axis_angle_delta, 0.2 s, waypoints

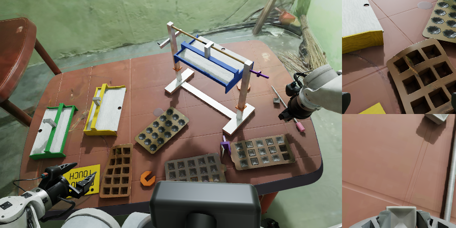R 502 -291 54, 22 13 -97, 49 -87 0, 21. L 248 415 125, 75 -29 -59, -36 -93 1, 82. Camera -4 -11 851, 54 17 -82, 9 -99 -14

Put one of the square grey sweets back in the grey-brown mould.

right position: -0.7 0.2 0.2; rotation: -0.01 -0.31 -0.95 2.0; gripper: 0.0
